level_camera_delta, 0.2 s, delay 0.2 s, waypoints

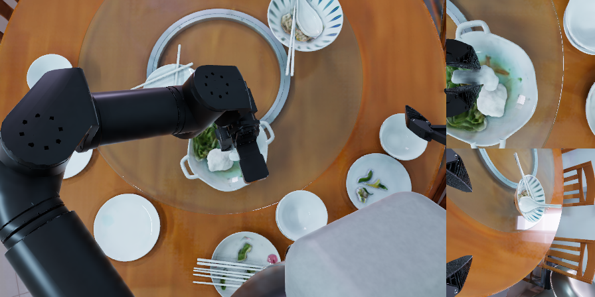R 431 787 272, -32 58 75, 92 0 39, 92. L 31 901 187, 2 100 -8, -96 0 -28, 22. Camera 1002, 0 98 20, 100 0 0

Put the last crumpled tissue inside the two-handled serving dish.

L500522500500500499487
